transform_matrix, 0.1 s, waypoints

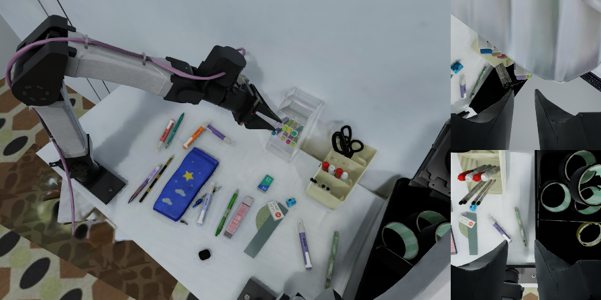R 283 -353 317, 49 -1 -87, 1 -100 2, 30. L 347 -60 171, 48 -69 -54, 59 -19 78, 23. Camera -36 -187 717, 40 28 -87, 58 -82 0
right matrix: 0.871 0.012 0.490 0.283 0.019 -1.000 -0.010 -0.353 0.490 0.018 -0.871 0.317; gripper: 0.030
left matrix: 0.643 0.593 0.484 0.347 0.697 -0.192 -0.691 -0.060 -0.317 0.782 -0.537 0.171; gripper: 0.023

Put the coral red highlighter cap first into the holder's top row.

right matrix: 0.871 0.016 0.491 0.283 0.023 -1.000 -0.007 -0.353 0.491 0.018 -0.871 0.318
left matrix: 0.646 0.590 0.484 0.330 0.695 -0.193 -0.693 -0.056 -0.315 0.784 -0.535 0.182; gripper: 0.022
